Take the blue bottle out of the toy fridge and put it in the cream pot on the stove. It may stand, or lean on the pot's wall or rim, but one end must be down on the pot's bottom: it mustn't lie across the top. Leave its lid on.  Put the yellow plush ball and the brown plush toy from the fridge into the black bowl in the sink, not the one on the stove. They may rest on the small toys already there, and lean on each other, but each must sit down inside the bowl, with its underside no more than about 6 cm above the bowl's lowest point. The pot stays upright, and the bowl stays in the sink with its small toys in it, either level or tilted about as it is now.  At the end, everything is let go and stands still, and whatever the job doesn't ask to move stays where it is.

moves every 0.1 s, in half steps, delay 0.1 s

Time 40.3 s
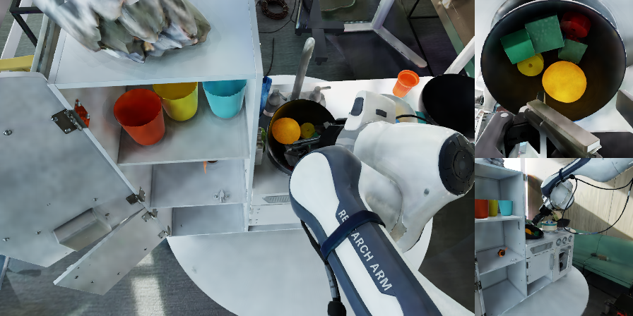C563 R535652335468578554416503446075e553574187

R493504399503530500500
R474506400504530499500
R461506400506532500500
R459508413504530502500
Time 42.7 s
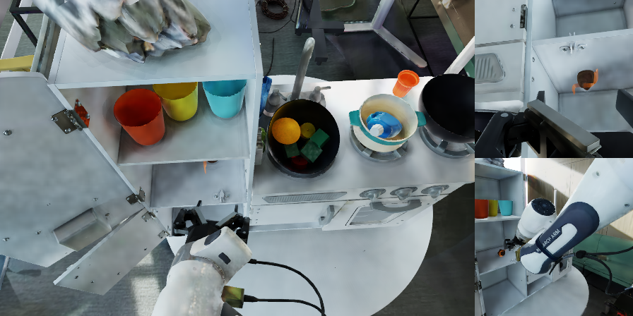C563 R490671308511564576401499515074e496591157

R443548589510520499500
R445550595510520499500
R448548592507518499500
R453546588506516500500
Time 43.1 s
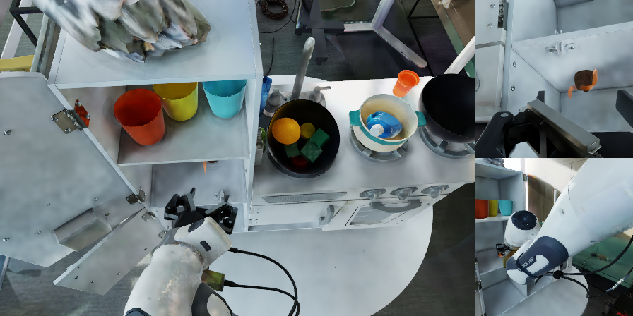C563 R486677317519560578403499524074e485603162

R456540580504512502500
R458536570503510503500
R460532560501508504500
R461526549501506504500
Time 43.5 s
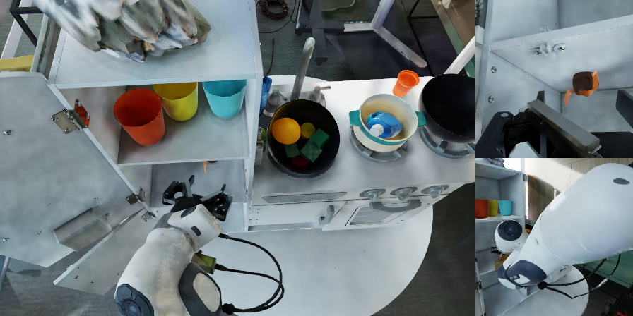C563 R485681325524557579404500529074e480613168

R462522542500504506500
R465520539497504506500
R467520538497504506500
R468520537495504507500
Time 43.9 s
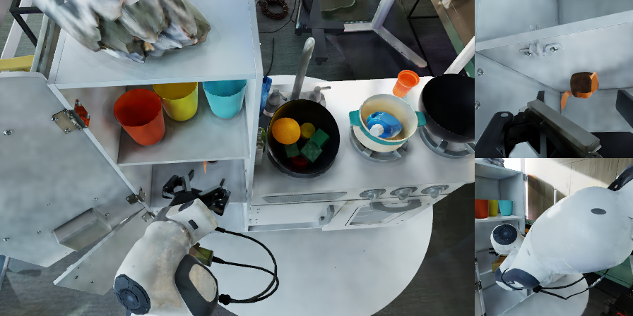C563 R484683330526555580405500531074e478619171

R468520537497502508500
R470522535497502508500
R469518531497502508500
R468516524497502508500
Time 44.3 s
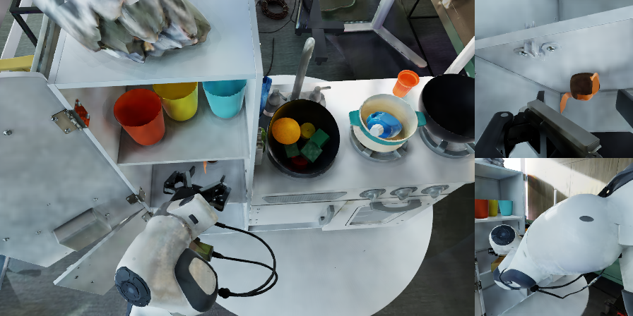C563 R485684332527554580405500532074e477620173

R466514519497502508500
R465512518495502507500
R467512517495500507500
R467512517495500507500
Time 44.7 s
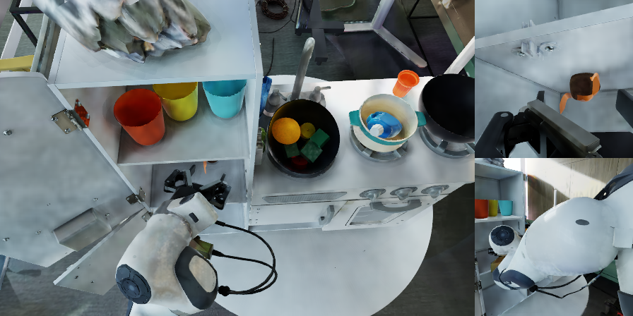C563 R485684333527554580405500532074e477621174

R469510517497500506500
R474504513
R483500508
R490496504
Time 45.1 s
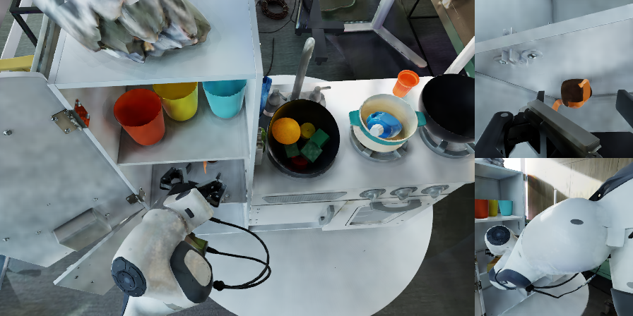C563 R481686335526556578406498533074e478622176

R496498498
hold
R503500497
R503500497
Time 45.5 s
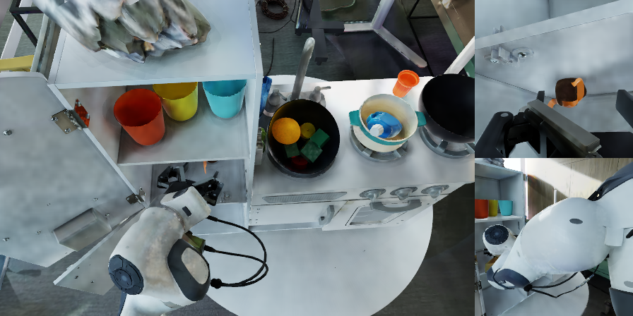C563 R480686335525556578405498532074e478622177

R503500497
R503500497
R503498497
R503498497
R503498497
R503498497
R510500518
R519500536
R524506554
R522510569
R513512572
R506514570
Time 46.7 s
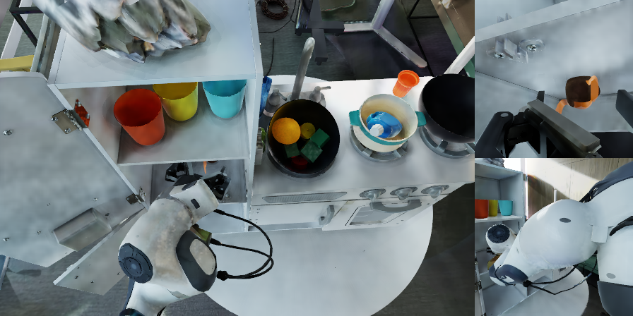C563 R484686339527557578406497535074e479622181

R501514561501494499500
R496512552500492497500
R493508544502492496500
R490504536502492496500
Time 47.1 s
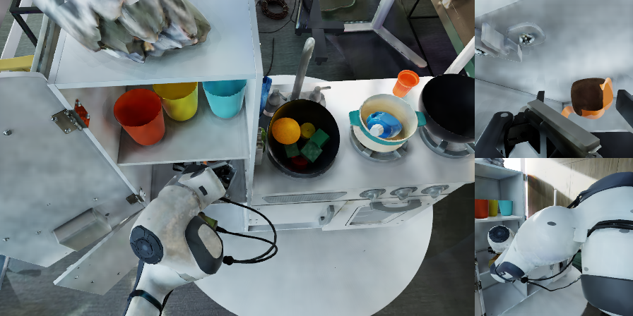C563 R488690347527557577407496536074e481625189

R489500529502492496460
R487500525500492497460
R488496519500492497460
R488494514500494497460
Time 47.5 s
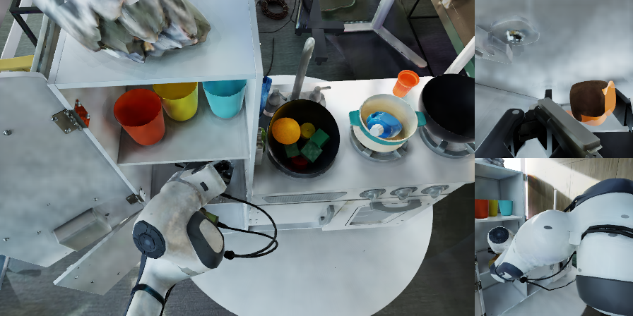C563 R488690350527557578406497535056e481627191

R488496508500494497460
R487496504500494497460
R487496504500494497470
R487496501500494497469
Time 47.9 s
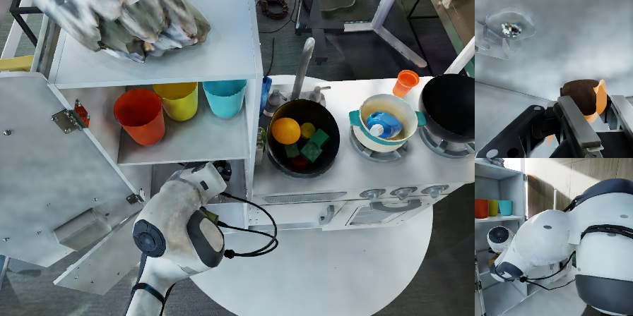C563 R488690350527557578406497535031e481627192

R487496501500494497469
R487496501500494497490
R487488501500494497490
R487482501500494497490
R489472502500494497490
R491464502
R494466503
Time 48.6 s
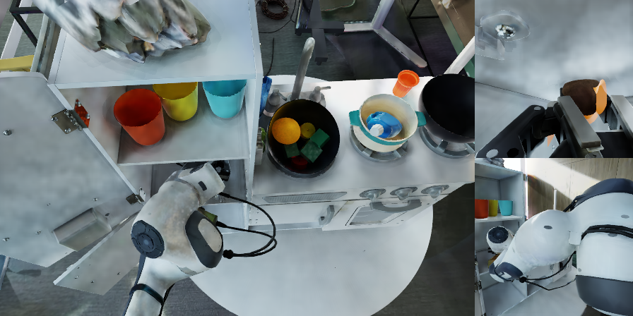C563 R487690350527557578406497534031e481627191

R496470501
R496478501
R497482500
R497484500
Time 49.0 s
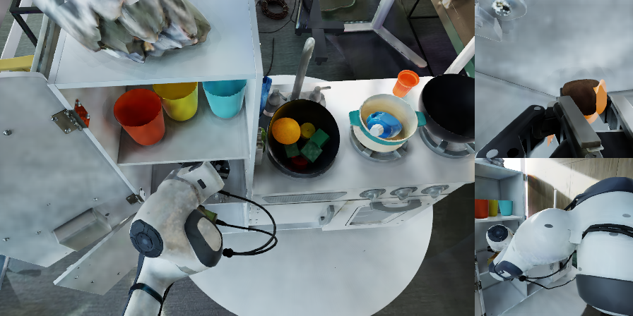C563 R486688351526556579406497534031e481626191

R499490499
R500496497
hold
R503506497
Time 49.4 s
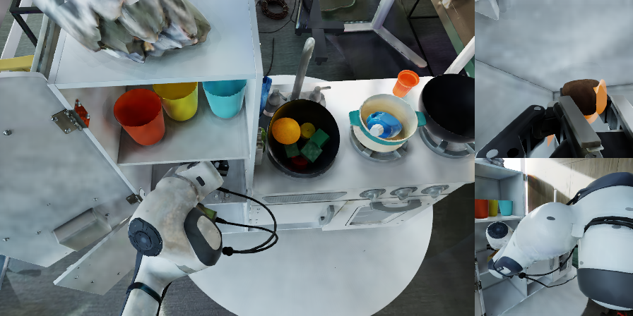C563 R485685351525556579405498532031e482624191

R503508497
R503508497
R503508497
R501506499
R501504499
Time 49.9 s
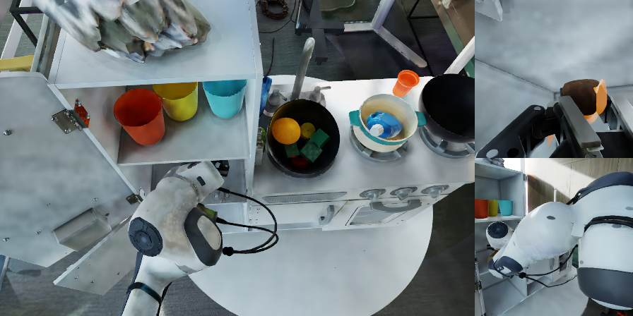C563 R486685351526556579405498532031e482624191

hold
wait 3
R494492478
R488486457
R484478428500498500490
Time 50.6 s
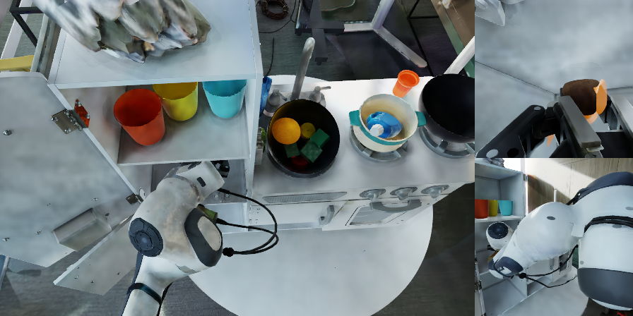C563 R486686350526556578405498532031e482624190

R486468407499498499490
R492468416
R500468411499498501490
R509468408497496500490
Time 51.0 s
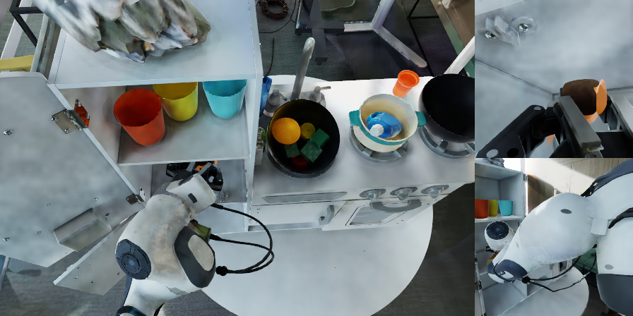C563 R482683339525557578405499531031e480620181

R514468414
R519464410497494500490
R522460408497492500490
R524460413497492500490
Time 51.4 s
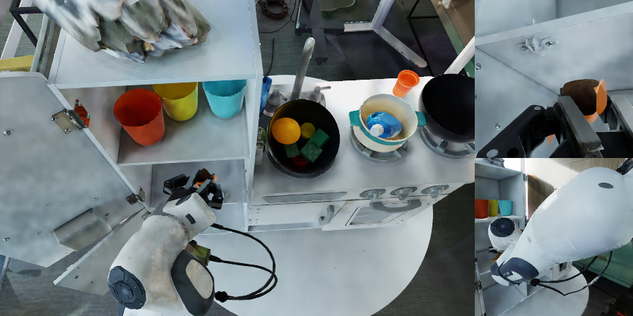C563 R483680327525559577405501530031e480614170

R534458415496490501490
R543458416493490501490
R546460426493490501490
R556458431491488502490
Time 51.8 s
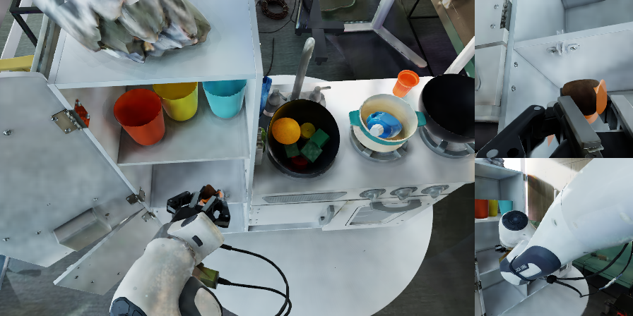C563 R488676315524561575404503528031e484606160

R560456435491488502490
R560458444493488504490
R566458451493486504490
R570456458491484505490
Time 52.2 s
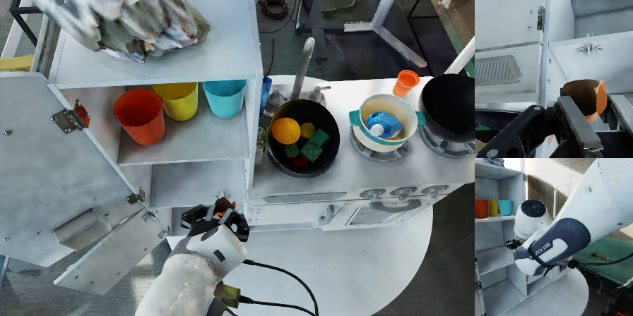C563 R496671307521565573403505524031e492595154

R568458468491484505490
R572456481491484505490
R573454491491482505490
R567456499491484505490
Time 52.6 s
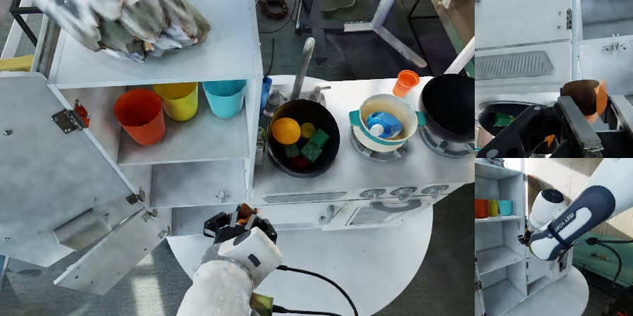C563 R508666302517569570402506518031e504585151

R567454515493482507490
R565454528493480507490
R559456533494482505490
R556456547491482505490
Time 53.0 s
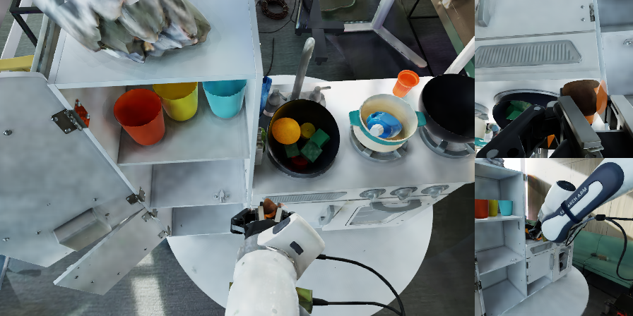C563 R518661303512573568401506511031e515577153

R551452562493480504490
R542448567494482505490
R541448579495480507490
R538452587495480507490
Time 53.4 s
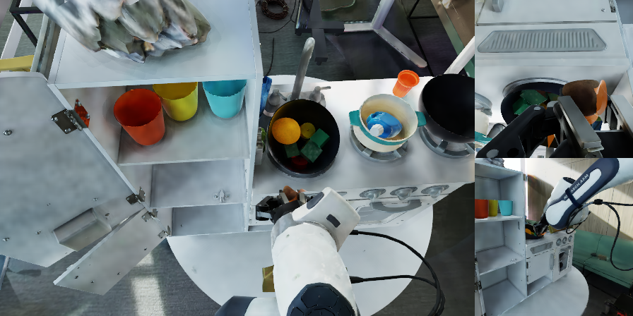C563 R527658308506576565400505502031e528572160

R532456584497482506490
R528468594495480507490
R529476601494478505490
R524478586497482506490
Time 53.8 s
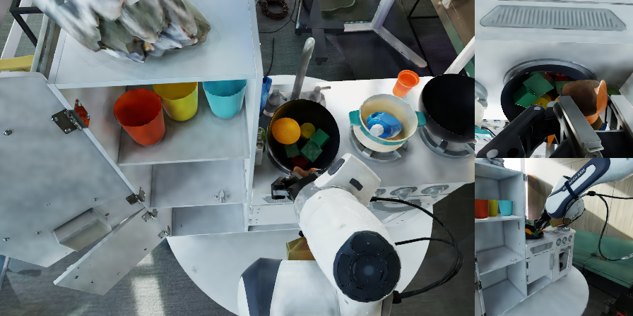C563 R533655319497579561400503491031e541571171

R524490586498484504490
R520502585500486506490
R515498567501490504490
R512504562500494506490
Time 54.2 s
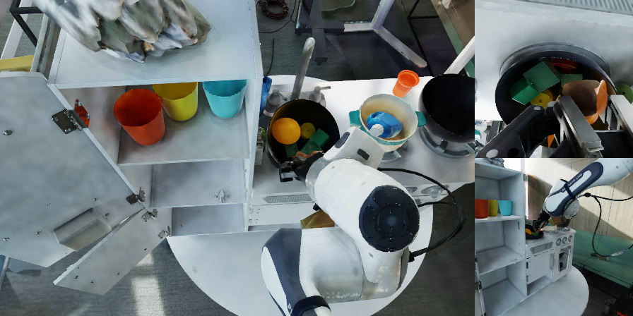C563 R535658328491581558402502481031e552572182

R511504554501496504490
R510502547
R506502540
R505498536
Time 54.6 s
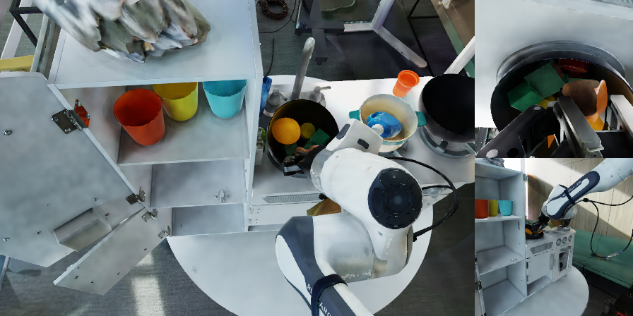C563 R536663333487582556403501476031e560575189

R504492531504504504490
R505486530506504503490
R507478529507506502490
R508478527507506502490
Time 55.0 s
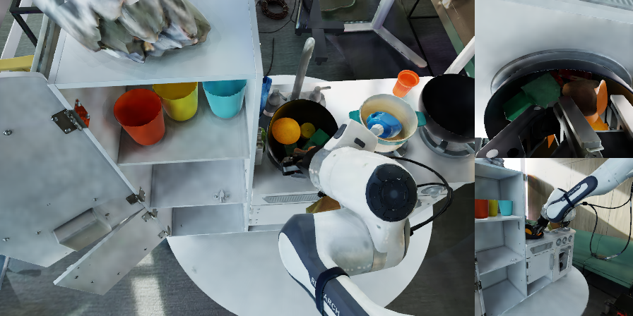C563 R536668335486582555403500475031e563577193

R510480526507506502490
R510482526507506502490
R510480526508506500490
R510476526508508500490
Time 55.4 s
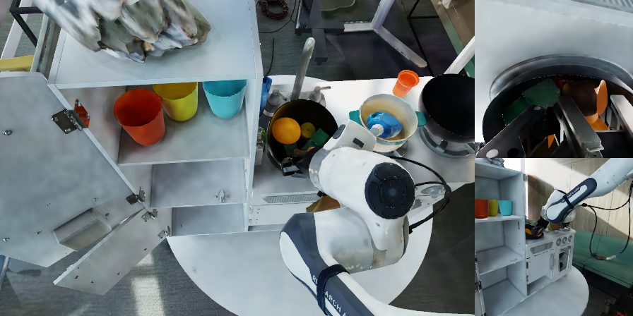C563 R536670335485583554403500474031e564578194

R509472525510508502490
R507470523508508503520
R507468523508508503520
R509468522508508503520
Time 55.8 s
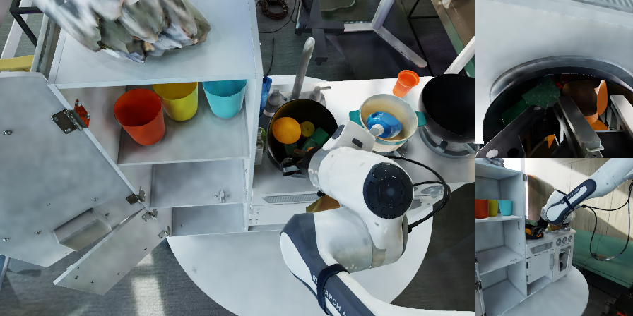C563 R536670336486583554403500474035e565579195

R506472519507506502512
R505480512506504500500
R501488504
R501494499
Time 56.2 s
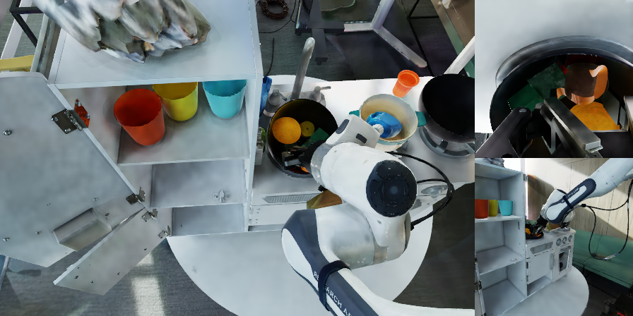C563 R537667339486581557403499477051e564579195

R502498496
R502500496
R502500496
R502500496
R502500496
R502500496
R502500496
R502500496
R502500496
R502500496
R502502496
R500502494
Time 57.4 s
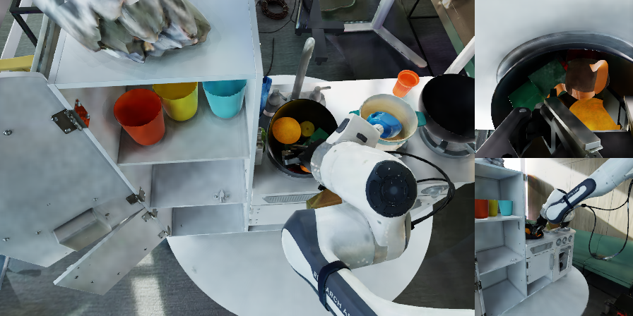C563 R537666339486580558403500477051e564579195

R500502494
R500502497
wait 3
R500490494
R501478489
R501462477
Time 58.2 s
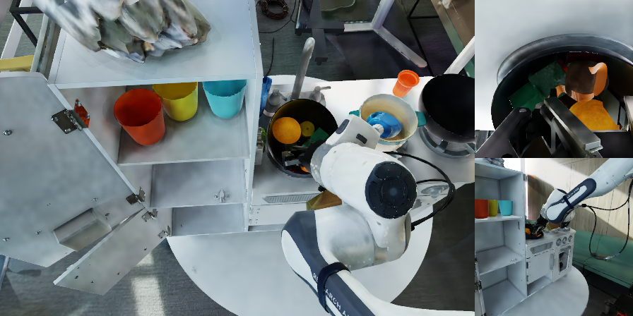C563 R537666339487580558403500477051e563578194

R502450466
R506438449
R508434434496496496500
R510430418495496494500
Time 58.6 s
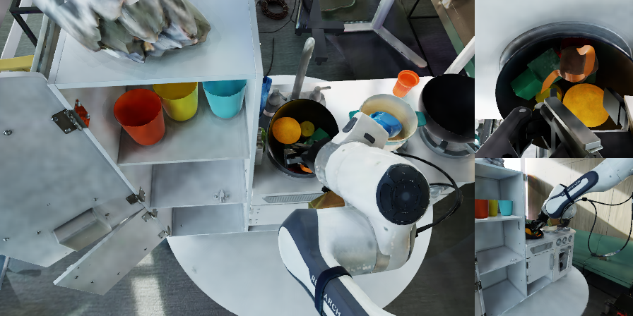C563 R537659336485579559402498479051e559575188

R513430407496496493500
R512432400496496490500
R514432396498496489500
R512444409498496491500
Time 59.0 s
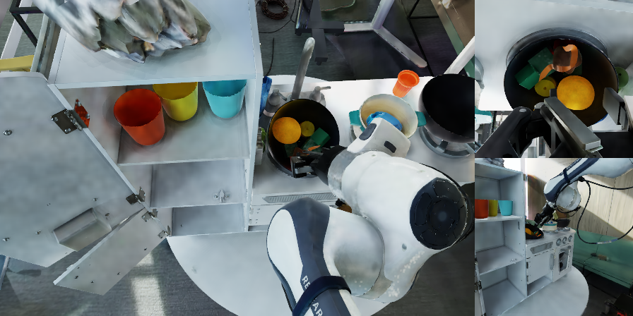C563 R538650326484580558402496479051e547571177

R508454423499494493500
R500474449499494496500
R496492471499492499500
R492504485497492500500
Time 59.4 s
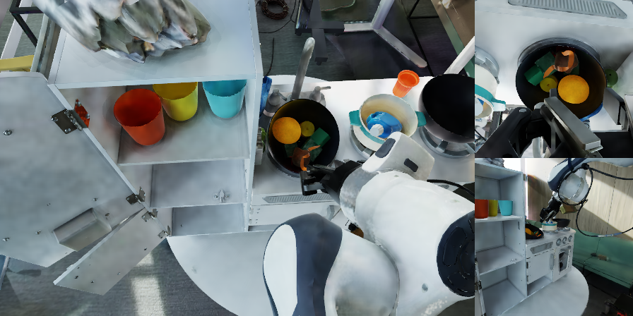C563 R541641315489580559402500481051e533571163

R490510495497490500500
R490510498497490503500
R489508499497490503500
R490504501499490501500
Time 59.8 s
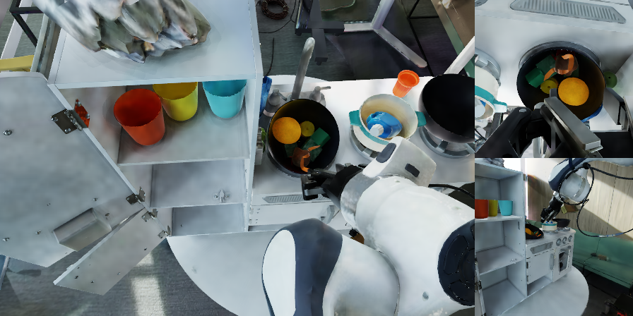C563 R541641313489580558402501481051e531571161

R490502504499494501500
R493500507
R494498505
R495498507
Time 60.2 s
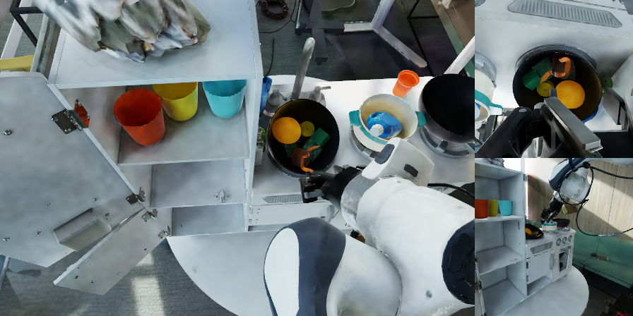C563 R540642313488581557402501478051e531571161

R495496507
R495498507
R497498506
R498500504
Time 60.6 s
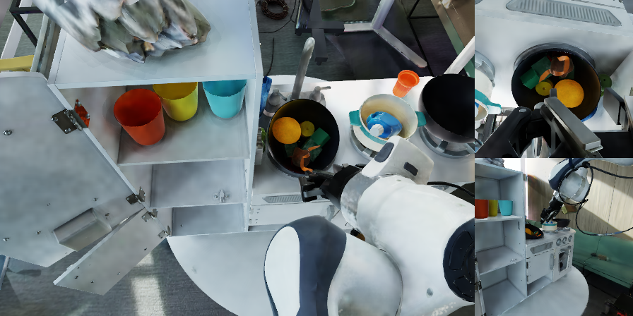C563 R540641313487581557403500478051e532571161

hold
hold
hold
hold
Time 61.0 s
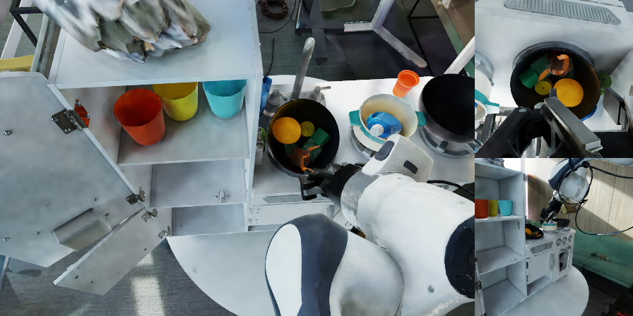C563 R540641314486581557403499477051e532571162

hold
hold
hold
hold
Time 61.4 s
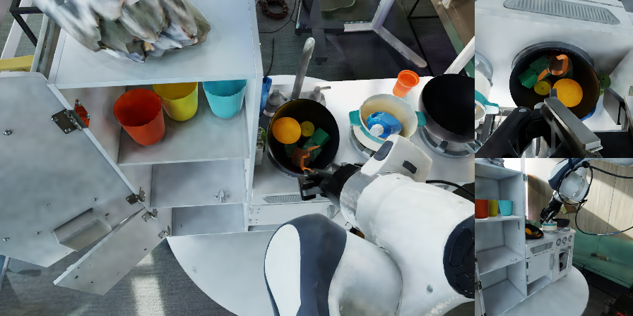C563 R539642314486581557403499477051e532571162

hold
hold
hold
hold
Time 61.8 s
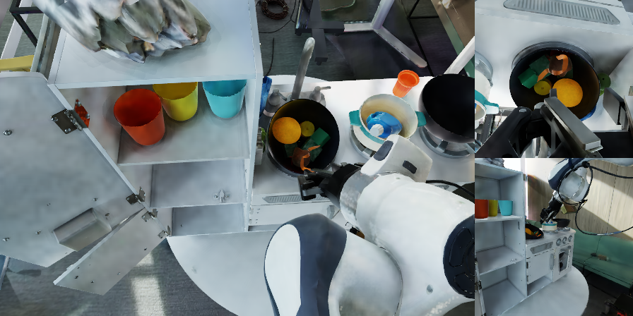C563 R539642314486581557403499477051e532571162

hold
hold
hold
hold
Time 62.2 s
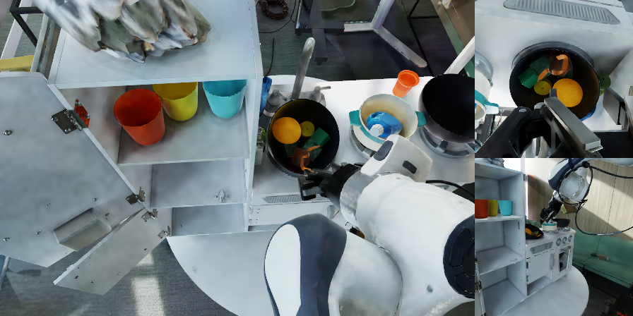C563 R539642314486581557403499477051e532571162

done
